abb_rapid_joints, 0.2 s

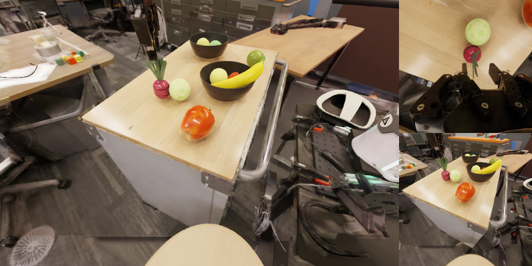R joints 5 24 6 -90 -3 113 -13, 662 114 139, -1 -1 -100, -41 91 0, 45. Camera 378 466 310, 27 -61 -75, -92 -40 -1
MoveAbsJ [5.0,24.1,5.7,-89.7,-2.6,113.3,-13.4], vmax, fine, tool0;
g_MoveTo 45.2;

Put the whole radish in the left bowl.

MoveAbsJ [5.0,25.3,5.4,-93.7,-2.2,119.6,-10.1], vmax, fine, tool0;
g_MoveTo 46.1;
